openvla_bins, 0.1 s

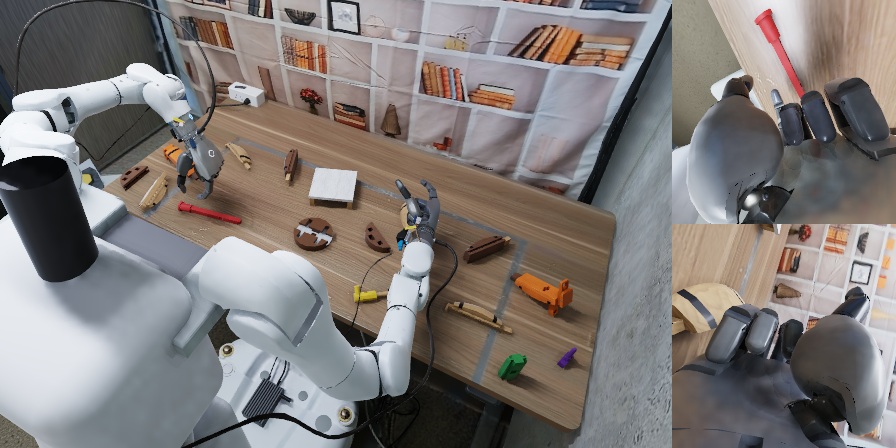R 198 -103 1218, -58 -62 53, -71 6 -71, 95, tips -75 -111 230, -76 -227 227, -28 -136 138, -7 -141 132, 7 -152 120. L -410 -89 1242, -50 60 62, 86 31 39, 31, tips -64 147 220, -66 189 221, -32 148 126, -15 158 120, 5 162 111. Camera 965, 0 -68 -73

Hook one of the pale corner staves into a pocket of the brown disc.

128 128 128 128 128 128 255 128 128 128 128 128 128 128 128 128 128 128 128 128 128 128 119 128 130 131 130 136 86 128 128 128 128 128 128 128 128 128 128 128 128 128 128 128
